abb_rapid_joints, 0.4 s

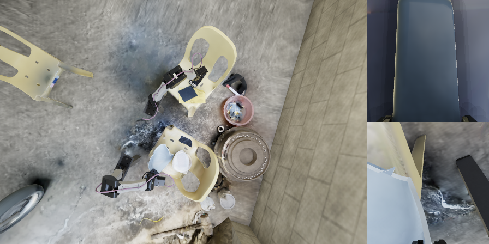R joints 18 96 56 -57 0 40, 233 -211 142, -11 -3 -99, -36 -93 7, 5. L joints 58 129 71 -15 -7 -19, 218 669 28, 5 31 -95, 98 -22 -2, 35. Camera 309 198 1494, -2 4 -100, 90 43 0
T_ROB_R: MoveAbsJ [18.5,95.8,56.0,-56.8,-0.4,40.0], vmax, fine, tool0;
T_ROB_R: g_MoveTo 5.2;
T_ROB_L: MoveAbsJ [57.6,129.0,71.0,-15.3,-7.3,-18.7], vmax, fine, tool0;
T_ROB_L: g_MoveTo 34.6;

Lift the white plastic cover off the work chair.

T_ROB_R: MoveAbsJ [5.1,99.0,58.3,-54.1,0.1,5.5], vmax, fine, tool0;
T_ROB_R: g_MoveTo 0.0;
T_ROB_L: MoveAbsJ [57.2,131.0,71.0,-10.3,-7.7,-20.4], vmax, fine, tool0;
T_ROB_L: g_MoveTo 0.0;
